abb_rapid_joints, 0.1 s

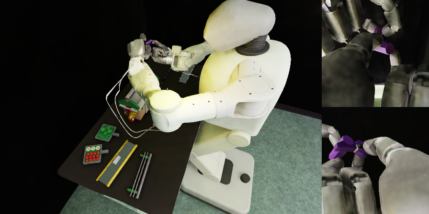R joints 51 -43 23 114 69 19 39, 510 -132 382, 70 -31 64, -56 -80 22, 6, tips -27 -90 193, -24 -99 193, -15 -76 100, 4 -80 92, 22 -87 79. L joints 91 -30 -6 80 -70 -31 25, 513 -96 394, 2 -95 -32, 65 -23 72, 23, tips -32 88 193, -32 119 193, -12 79 98, 5 80 91, 24 86 80. Camera 148 690 863, 22 -61 -76, -94 -34 0
T_ROB_R: MoveAbsJ [51.4,-42.9,23.2,114.4,68.9,18.6,39.3], vmax, fine, tool0;
T_ROB_R: g_MoveTo 5.7;
T_ROB_R: Set_thumb [-26.9,-89.8,192.6];
T_ROB_R: Set_index [-24.3,-99.2,193.0];
T_ROB_R: Set_middle [-15.5,-75.8,99.6];
T_ROB_R: Set_ring [3.7,-80.2,92.2];
T_ROB_R: Set_little [22.1,-87.1,79.2];
T_ROB_L: MoveAbsJ [91.3,-29.9,-6.3,79.9,-69.9,-31.2,25.4], vmax, fine, tool0;
T_ROB_L: g_MoveTo 23.2;
T_ROB_L: Set_thumb [-32.5,88.4,193.3];
T_ROB_L: Set_index [-31.6,118.9,192.8];
T_ROB_L: Set_middle [-12.2,79.2,97.7];
T_ROB_L: Set_ring [5.3,80.2,91.3];
T_ROB_L: Set_little [24.5,85.7,80.5];

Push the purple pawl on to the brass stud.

T_ROB_R: g_MoveTo 0.0;
T_ROB_R: Set_thumb [-27.0,-89.6,192.7];
T_ROB_R: Set_little [22.0,-87.3,79.1];
T_ROB_L: MoveAbsJ [90.6,-29.9,-5.3,80.1,-70.9,-30.7,24.9], vmax, fine, tool0;
T_ROB_L: g_MoveTo 0.0;
T_ROB_L: Set_thumb [-29.8,93.3,190.4];
T_ROB_L: Set_index [-29.7,112.6,190.0];
T_ROB_L: Set_middle [-12.3,79.3,97.6];
T_ROB_L: Set_ring [5.3,80.3,91.1];
